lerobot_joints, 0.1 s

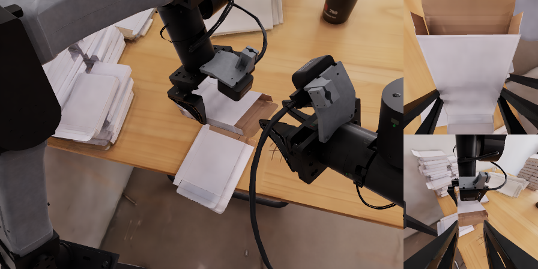R joints 42 67 39 3 -10 -5, 260 -34 203, 54 73 -42, 80 -60 0, 44. L joints -27 123 109 -80 23 90, 327 74 115, -25 -32 -91, -89 44 9, 86. Camera 40 -10 558, 43 19 -88, 23 -97 -10
{"right_j1.pos": 42.0, "right_j2.pos": 66.8, "right_j3.pos": 38.8, "right_j4.pos": 3.1, "right_j5.pos": -10.2, "right_j6.pos": -4.5, "right_grip.pos": 44, "left_j1.pos": -26.5, "left_j2.pos": 123.2, "left_j3.pos": 108.9, "left_j4.pos": -80.4, "left_j5.pos": 23.2, "left_j6.pos": 89.7, "left_grip.pos": 88}

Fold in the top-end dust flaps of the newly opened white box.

{"right_j1.pos": 43.0, "right_j2.pos": 70.5, "right_j3.pos": 41.1, "right_j4.pos": -0.7, "right_j5.pos": -10.3, "right_j6.pos": -5.5, "right_grip.pos": 44, "left_j1.pos": -26.3, "left_j2.pos": 123.5, "left_j3.pos": 108.9, "left_j4.pos": -80.8, "left_j5.pos": 24.4, "left_j6.pos": 100.2, "left_grip.pos": 85}
